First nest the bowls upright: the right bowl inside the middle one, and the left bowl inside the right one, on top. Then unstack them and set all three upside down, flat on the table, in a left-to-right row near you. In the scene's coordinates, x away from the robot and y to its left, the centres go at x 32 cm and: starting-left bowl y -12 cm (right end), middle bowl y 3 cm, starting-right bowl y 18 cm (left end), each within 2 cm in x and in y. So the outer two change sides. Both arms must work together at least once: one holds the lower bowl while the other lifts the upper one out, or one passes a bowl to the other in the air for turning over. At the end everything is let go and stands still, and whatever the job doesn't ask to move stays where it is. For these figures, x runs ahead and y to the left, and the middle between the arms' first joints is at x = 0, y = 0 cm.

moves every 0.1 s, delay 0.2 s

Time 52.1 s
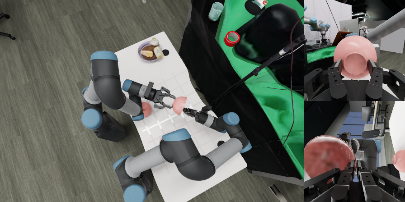C574 R543761311409483538486598510005 L531746316593501463463500407050

hold
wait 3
R500499499500499500522
R500499499500500500522
R500499499500500500522
R500499500500500500522
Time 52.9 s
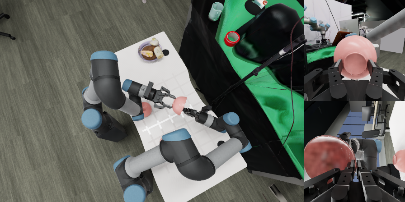C574 R543761311409483538486598510005 L531746316593501463463500407050

R511501496500500500511 L488501504500500501490
R521504491 L477501508501500502490
R539507484500500500540 L470510500506500515490
R554511478500500500540 L466519491510500527490
R555512478499500500540 L467528479515500539490
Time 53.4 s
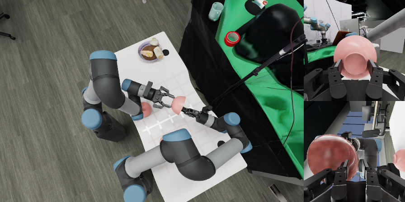C574 R545760310409483538486598510027 L528747318593503463463500407050

R551512479499500500540 L470534472517500545490
R537510485499500501540 L474531474516501539490
R524508491500501501528 L474535471517501542490
R514506495500501501518 L472537468519501546490
R508505498500501501518 L471539465521501551490
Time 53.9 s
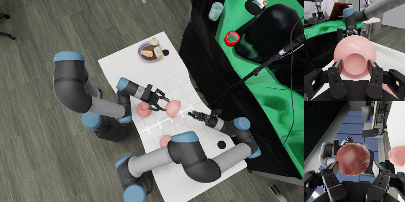C574 R559762304409483537486599510067 L521754312584542466463499407050

R505505499500501500505 L469540463523501555490
R504504499 L468541461524501558490
R503504500 L466542460526501561490
R502503500 L466553461525501560490
R501502500 L466563463524501557490
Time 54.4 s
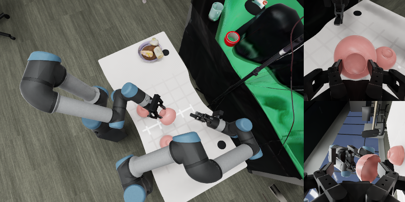C574 R561763303409483538486598510085 L515766302554581477464498407050

L472571472520501544490
L480574481514501531490
L488564489509501518490
L494554494505501509490
L497542496502500505490
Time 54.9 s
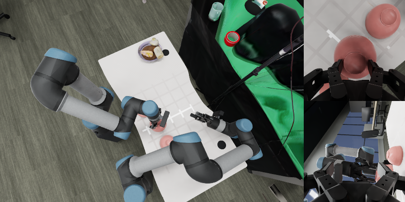C574 R561764303409483538486599510085 L507786294510599495463499407050

L498533498
L498522499
L498514499
L498508499
L498505499
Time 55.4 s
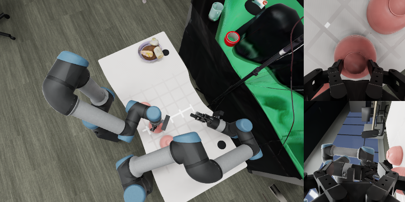C574 R561764303409483538486598510085 L506796293506600497463499407050

L499503499500500500518
L499502499500500500518
L499501499500500500518
L499501499500500500518
L500491500500500500531
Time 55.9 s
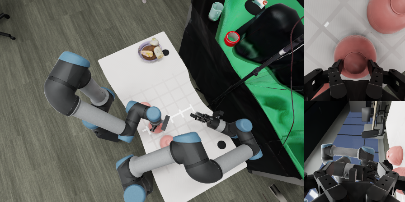C574 R561764303409483538486598510085 L506797293506600497464499407054

L500482500500500500518
L500463500500500500517
L501447500500500500517
L501437500
L501431500
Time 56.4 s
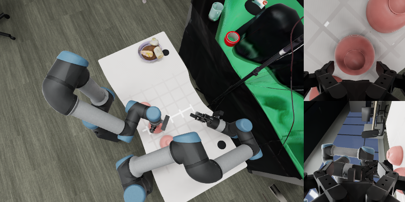C574 R561764303409483538486598510085 L506793293505600497464499407085

L501439500
L501448500
L501463500
L501476500
L501485500
